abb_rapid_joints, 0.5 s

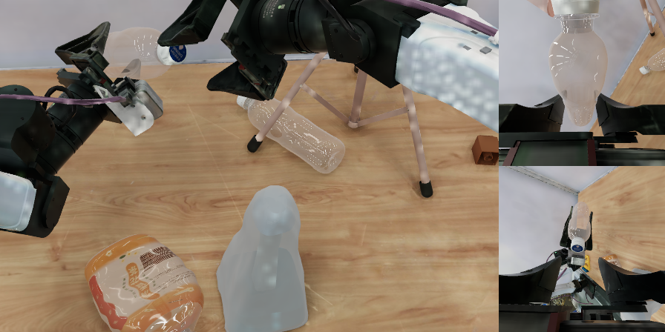R joints 32 98 93 -21 -17 57, 388 25 308, 57 69 -43, 7 -57 -82, 78. L joints -16 110 49 76 23 57, 492 128 243, 75 -61 25, -11 -49 -87, 58. Camera -121 1 707, 65 -5 -76, -7 -100 0
T_ROB_R: MoveAbsJ [31.7,98.1,92.6,-21.2,-17.0,56.9], vmax, fine, tool0;
T_ROB_R: g_MoveTo 78.4;
T_ROB_L: MoveAbsJ [-16.0,110.0,49.4,76.4,23.0,57.4], vmax, fine, tool0;
T_ROB_L: g_MoveTo 57.6;

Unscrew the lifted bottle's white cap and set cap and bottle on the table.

T_ROB_R: MoveAbsJ [32.0,98.7,92.7,-21.9,-16.2,57.0], vmax, fine, tool0;
T_ROB_R: g_MoveTo 78.8;
T_ROB_L: MoveAbsJ [-15.2,110.8,47.6,77.3,23.6,58.2], vmax, fine, tool0;
T_ROB_L: g_MoveTo 16.7;
